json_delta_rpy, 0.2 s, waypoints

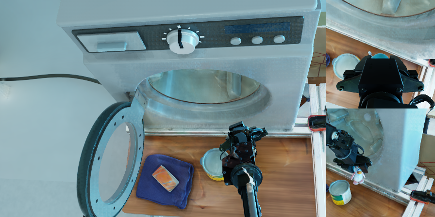R 257 44 136, 47 8 -88, 38 -92 13, 32. Camera -1 -5 939, 36 26 -90, 11 -97 -23

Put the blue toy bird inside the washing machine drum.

{"arm": {"position": {"x": 23.6, "y": 38.5, "z": 34.3}, "rotation": {"roll": 0.5, "pitch": -2.4, "yaw": 6.7}, "grip": 0.56}}
